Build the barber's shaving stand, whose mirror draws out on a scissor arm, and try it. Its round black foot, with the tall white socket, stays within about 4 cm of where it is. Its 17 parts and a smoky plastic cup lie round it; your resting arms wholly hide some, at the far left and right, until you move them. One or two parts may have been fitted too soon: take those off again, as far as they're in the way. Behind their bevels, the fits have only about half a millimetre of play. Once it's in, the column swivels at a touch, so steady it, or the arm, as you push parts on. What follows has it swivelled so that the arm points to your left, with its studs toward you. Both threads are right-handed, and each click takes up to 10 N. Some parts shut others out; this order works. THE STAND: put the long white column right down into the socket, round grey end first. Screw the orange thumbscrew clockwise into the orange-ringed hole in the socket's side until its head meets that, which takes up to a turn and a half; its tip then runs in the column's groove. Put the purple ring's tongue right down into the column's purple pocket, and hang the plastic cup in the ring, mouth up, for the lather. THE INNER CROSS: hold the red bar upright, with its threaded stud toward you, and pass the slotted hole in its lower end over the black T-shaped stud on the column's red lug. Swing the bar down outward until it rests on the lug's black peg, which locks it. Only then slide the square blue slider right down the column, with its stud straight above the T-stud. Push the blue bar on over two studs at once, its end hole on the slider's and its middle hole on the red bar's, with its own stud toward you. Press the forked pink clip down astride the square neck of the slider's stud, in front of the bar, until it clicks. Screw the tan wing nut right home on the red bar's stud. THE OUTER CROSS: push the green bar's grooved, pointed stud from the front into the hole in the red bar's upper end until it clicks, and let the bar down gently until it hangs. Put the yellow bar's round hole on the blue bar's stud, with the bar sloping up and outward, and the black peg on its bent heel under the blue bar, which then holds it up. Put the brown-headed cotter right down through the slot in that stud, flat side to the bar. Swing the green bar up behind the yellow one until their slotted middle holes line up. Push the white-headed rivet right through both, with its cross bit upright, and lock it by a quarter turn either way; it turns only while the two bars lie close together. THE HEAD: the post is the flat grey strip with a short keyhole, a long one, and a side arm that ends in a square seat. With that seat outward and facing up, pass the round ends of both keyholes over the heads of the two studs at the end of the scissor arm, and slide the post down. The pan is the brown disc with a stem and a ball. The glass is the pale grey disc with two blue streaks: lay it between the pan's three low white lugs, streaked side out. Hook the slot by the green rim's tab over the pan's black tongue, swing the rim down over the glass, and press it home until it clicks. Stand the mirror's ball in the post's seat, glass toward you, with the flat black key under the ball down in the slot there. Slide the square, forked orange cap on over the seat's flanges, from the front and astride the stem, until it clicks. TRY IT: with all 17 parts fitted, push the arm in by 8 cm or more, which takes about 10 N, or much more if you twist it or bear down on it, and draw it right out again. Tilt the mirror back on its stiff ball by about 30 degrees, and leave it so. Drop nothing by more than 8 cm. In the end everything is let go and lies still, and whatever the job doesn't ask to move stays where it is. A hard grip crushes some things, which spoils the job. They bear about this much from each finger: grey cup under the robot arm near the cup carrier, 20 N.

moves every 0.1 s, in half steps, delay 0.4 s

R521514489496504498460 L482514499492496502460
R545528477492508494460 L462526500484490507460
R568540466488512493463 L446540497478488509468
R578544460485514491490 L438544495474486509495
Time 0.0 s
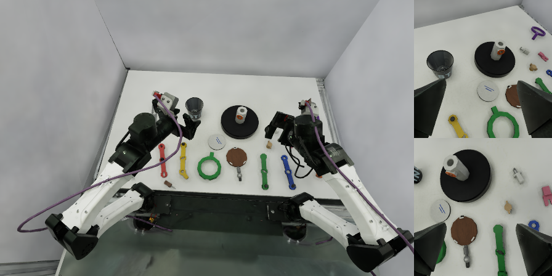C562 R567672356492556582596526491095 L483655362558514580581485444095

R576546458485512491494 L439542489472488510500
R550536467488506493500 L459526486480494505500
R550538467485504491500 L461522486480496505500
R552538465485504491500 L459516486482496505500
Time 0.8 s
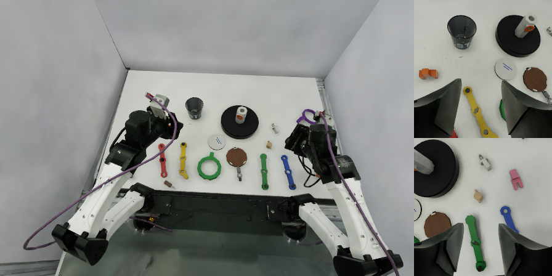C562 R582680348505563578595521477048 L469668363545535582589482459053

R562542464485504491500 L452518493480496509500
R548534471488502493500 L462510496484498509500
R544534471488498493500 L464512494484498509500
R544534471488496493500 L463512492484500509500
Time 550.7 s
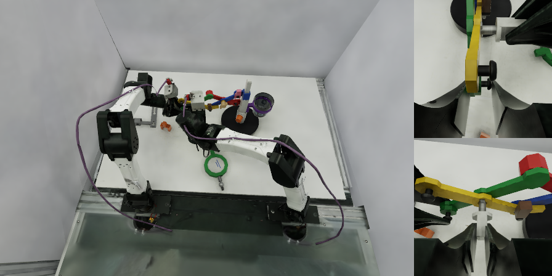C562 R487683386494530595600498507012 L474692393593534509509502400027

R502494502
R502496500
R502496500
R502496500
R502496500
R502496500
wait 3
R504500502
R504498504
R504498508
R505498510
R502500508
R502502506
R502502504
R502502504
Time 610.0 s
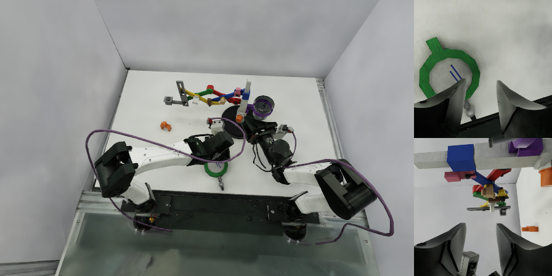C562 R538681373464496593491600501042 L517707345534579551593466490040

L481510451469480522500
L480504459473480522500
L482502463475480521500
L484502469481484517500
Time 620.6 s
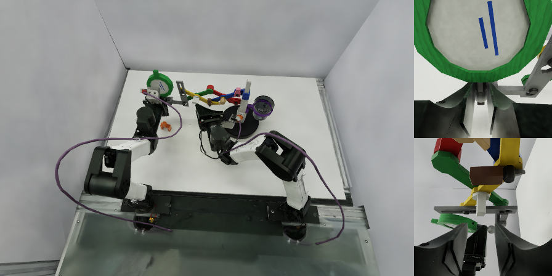C562 R489685391476495597499600504037 L451684405512501599599493488015

L509424518534502496490
L509430516532502496490
L509434514532502498490
L509432512532502498490
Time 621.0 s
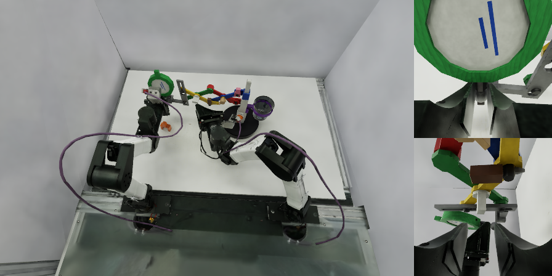C562 R489685391476495597499600504037 L451685407512500599599493488015

L509432510530502498490
L508430508528502496490
L508432506526502497490
L508432506526502497490
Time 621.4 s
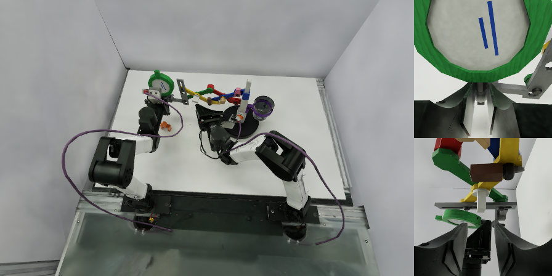C562 R489685391476495597499600504037 L451686408512498599599493488015

L508432506526502497490
L508434506526502497490
L506440506522502499490
L502450506518500499490
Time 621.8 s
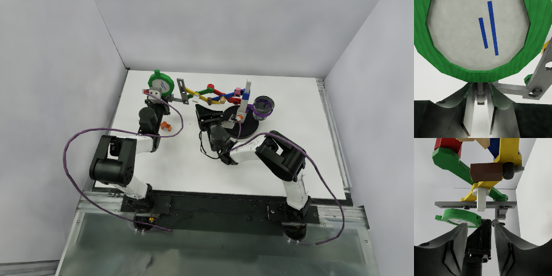C562 R489685391476495597499600504037 L451686409512497599599494488015

L500462504514500499490
L500472504510500499490
L500482502
L500492502
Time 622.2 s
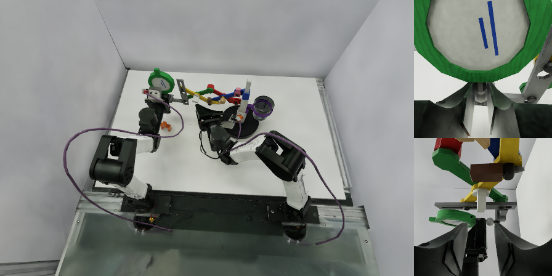C562 R489685391476495597499600504037 L452681409513490599599494487015

hold
hold
hold
L500504500
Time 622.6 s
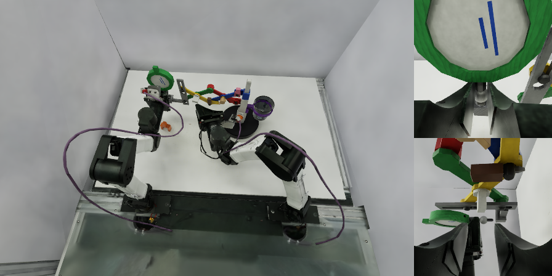C562 R489685391476495597499600505037 L452677409513485598599494486015

L500504500
L500504500
L500504500
hold
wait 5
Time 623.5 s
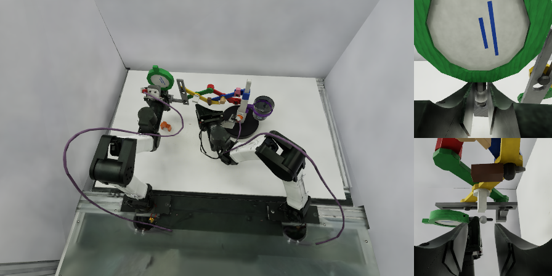C562 R489684391476495597499600505037 L452677410513485598599494486015

hold
hold
hold
hold
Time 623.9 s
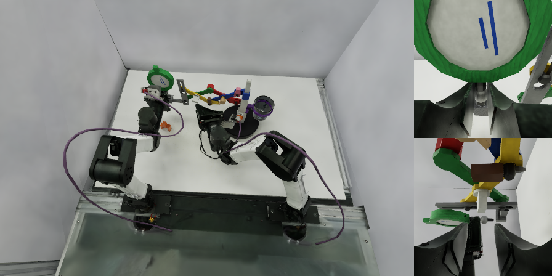C562 R489684391476495597499600505037 L452677410513485598599494486015

R495500518502502502500
R492498535502504502500
R490500545502506502500
R495514546500506498500
R502528542496506494500
R502532538496506492500
R502532528494504492500
R499534526494502492500
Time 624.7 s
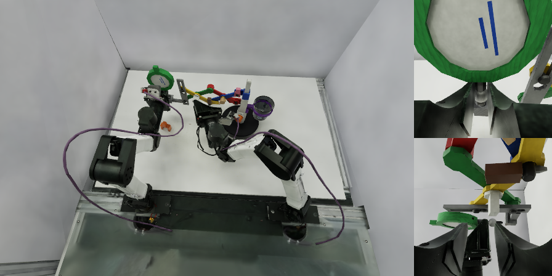C562 R487680394477491597495600508037 L452677410513485598599494486015

R502536528493502490500
R502536532493502490500
R500536534493502490500
R501536526493500490500
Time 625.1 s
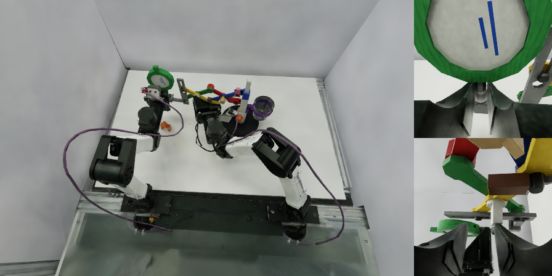C562 R486679398479490597494599509037 L452677410513485598599494486015

R501536518493500490500
R501538512493500490500
R501538512493500490500
R501538512494500492500
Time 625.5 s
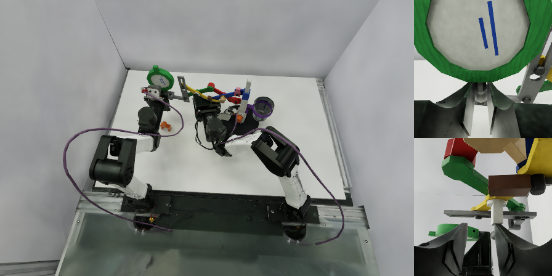C562 R486679401480490598494599509037 L452677410513485598599494486015

R501536512494500492500
R501534510494500492500
R500522508494498494500
R498508502
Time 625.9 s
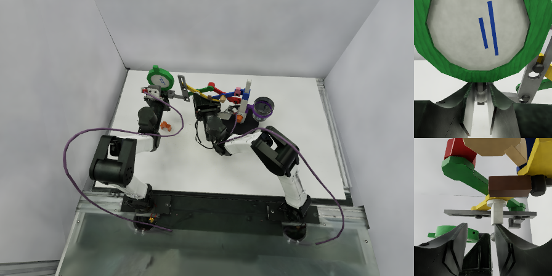C562 R486679401480490598495599509037 L452677410513485598599494486015

R496498498
R496492496
R498490496
R500490498
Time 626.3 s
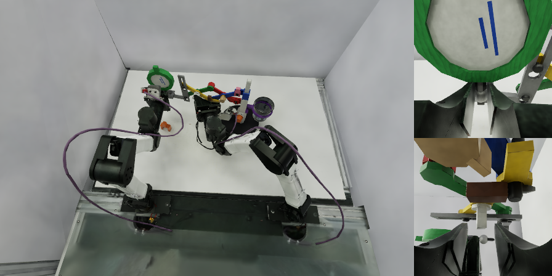C562 R487685403480494598499600506037 L452677410513485598599494486015

R500490498
R500490498
R500490498
R500490498
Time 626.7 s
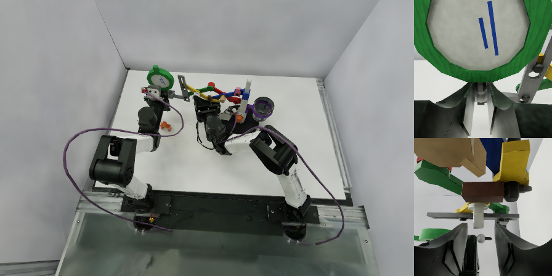C562 R487685403479495598500600505037 L452677410513485598599494486015

R500492498
R500492498
R500492498
R500492498
R500492498
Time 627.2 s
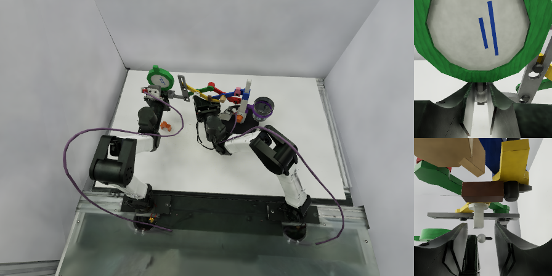C562 R486685403479495598499600505037 L452677410513485598599494486015

R500492498
R500492498
R500492498
R500492498502502502462
R500494500502502502462
R502494500502502502475
R504506502500502496489
R502504500500502498489
R502504500500500498489
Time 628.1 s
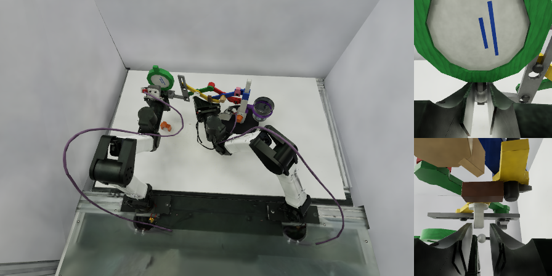C562 R487684403480494598498600506018 L452677410513485598599494486015

hold
hold
hold
hold
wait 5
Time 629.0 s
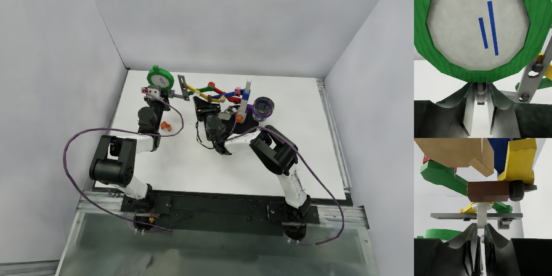C562 R487684403480494598498600506011 L452677410513485598599494486015

R500502498500500498518 L500500502500502500490
R500504498500500498518 L500498504500504500490
R502502500500500500517 L500496508500508500490
R502502500 L505496512502510500490
R502502504 L501498516502510500490
R500502508500502500500 L499504516500510500490
R501502512 L501510518498512498490
R499500516500504500500 L501516520496512498490
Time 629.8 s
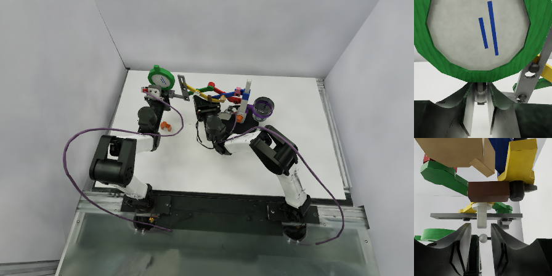C562 R487684403480494598498600506028 L453676410515484598599495484015

R499500520 L503516520496512498490
R499498526500506502500 L503516520496512498490
R499500524 L503516514494510496490
R499506522 L501518510494506496490
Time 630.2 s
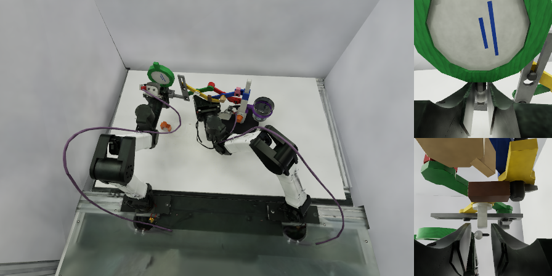C562 R487684403480493598498600506028 L453673412520481596598496479015

R501518520496504498500 L498520506494504496490
R503518520496504498500 L498522506494502496490
R501518520496504498500 L496522506494500496490
R503518520496504498500 L494522506492498496490
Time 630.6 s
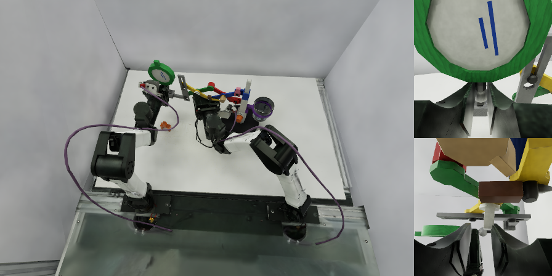C562 R486681404480492598496600508028 L454673413525480595596497474015

R503518520 L494522506492498498490
R503518514 L494514504
R500516506 L496510504
R498512500 L498510502
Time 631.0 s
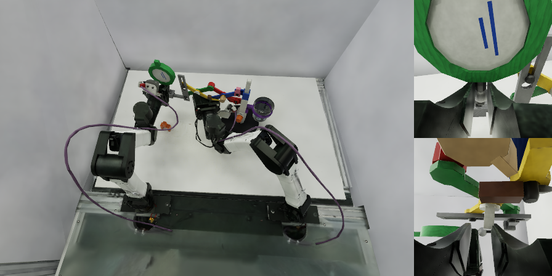C562 R486681404480492598497600508028 L454673414526480594596496472015

R498504498 L500508502
L500506500
R498498496 L500504500
R498498498
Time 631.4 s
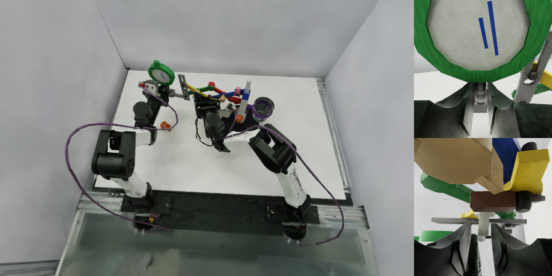C562 R486683407482493598498600507028 L453674414526482595596495473015

hold
hold
hold
hold
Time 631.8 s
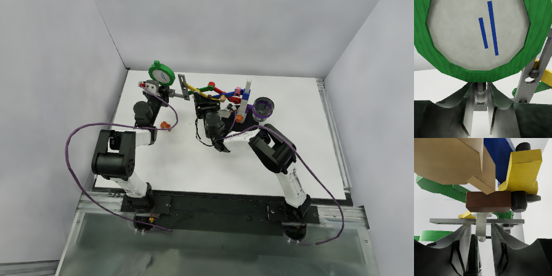C562 R487684407482494598498600506028 L453675414526483595596495473015

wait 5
R500498498502500500471
R500498498502500500471
R500498498502500500481
R500498500500500500489
R500498500500500500489
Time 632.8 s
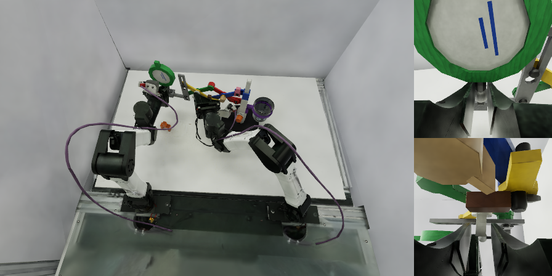C562 R487684407482494598497600506028 L453676414526484595596495473015

R500500500500500500489
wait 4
L500498504
L501498510
L503500520
L503502526
L504512530498502498490
L502516528
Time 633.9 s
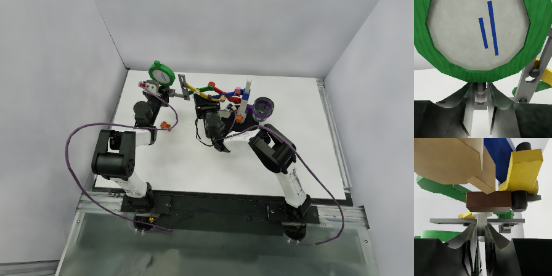C562 R487683407482494598497600506012 L453675414526483595596495473015

L501514522
L503514516
L503516512
L505520510
